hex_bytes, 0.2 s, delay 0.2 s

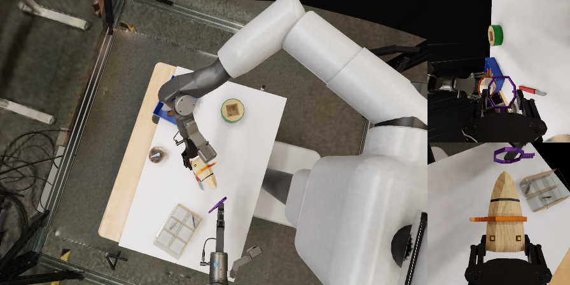R -65 769 -25, 14 70 -70, -79 -34 -50, 59. L 19 754 -185, 4 38 92, -4 93 -38, 50. Camera 927, -1 100 6, 100 1 0

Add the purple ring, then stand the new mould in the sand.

800800800800800800C0C7E27D9856807814855E7C
